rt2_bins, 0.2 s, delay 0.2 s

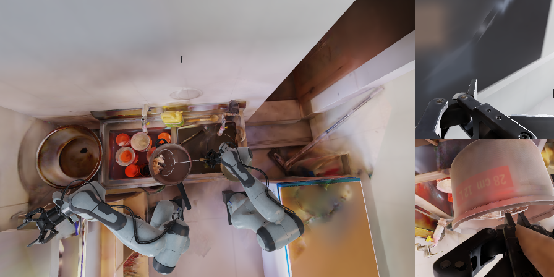R 343 -30 235, 1 80 -60, -97 14 18, 11. L 78 767 674, -52 81 29, -83 -56 7, 87. Camera 267 -11 1568, 16 -5 -99, -11 -99 3

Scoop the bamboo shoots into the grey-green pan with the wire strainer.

0 128 123 120 145 127 129 255 128 128 128 128 128 128 0
